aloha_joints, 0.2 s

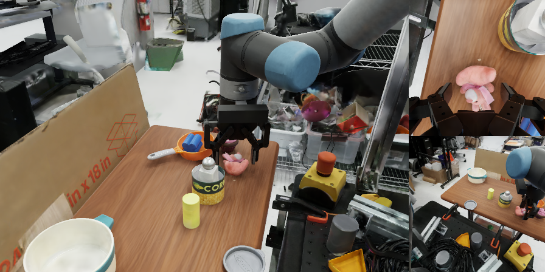R joints -215 -72 121 -140 -90 -149, 474 -172 28, 0 0 -100, 92 40 0, 70. Camera 305 454 461, 31 -81 -50, -93 -36 0
[-3.759, -1.255, 2.120, -2.435, -1.571, -2.595, 0.83]

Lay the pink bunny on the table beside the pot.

[-3.759, -1.251, 2.122, -2.437, -1.571, -2.595, 0.83]
